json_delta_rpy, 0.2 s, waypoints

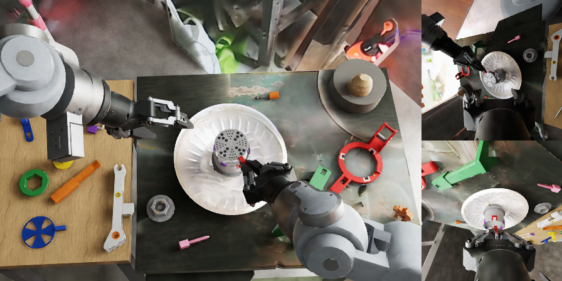R 460 28 107, 61 38 -69, -54 84 -2, 8. L 463 155 212, 21 -53 -82, -2 84 -54, 76. Camera 92 60 959, 43 4 -90, 8 -100 0

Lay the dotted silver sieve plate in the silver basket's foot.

{"right": {"position": {"x": 1.7, "y": -1.9, "z": -9.3}, "rotation": {"roll": -0.4, "pitch": -0.1, "yaw": 0.0}, "grip": 0.00}, "left": {"position": {"x": 0.2, "y": 0.2, "z": 0.0}, "grip": 0.74}}
